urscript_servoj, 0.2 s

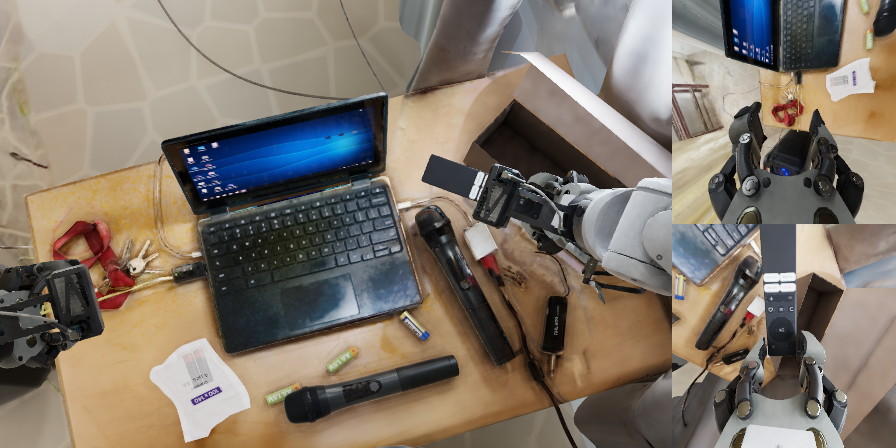R joints -44 1 45 -122 -23 -16 58, 391 -348 175, 42 13 -90, 76 -59 27, 43. L joints -40 -13 31 -116 33 -45 -25, 412 215 275, 32 -53 -79, -93 0 -38, 62. Camera 212 -29 1104, 24 -7 -97, -27 -96 0
servoj([-0.7619, 0.0133, 0.7877, -2.1378, -0.4067, -0.2786, 1.0045]) # right
rq_move(164) # right
servoj([-0.6894, -0.2307, 0.5434, -2.0211, 0.5751, -0.7884, -0.4288]) # left
rq_move(124) # left

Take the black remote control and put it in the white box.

servoj([-0.7631, 0.0612, 0.7831, -2.0980, -0.3684, -0.2429, 1.0323]) # right
rq_move(255) # right
servoj([-0.6904, -0.2307, 0.5434, -2.0211, 0.5751, -0.7893, -0.4288]) # left
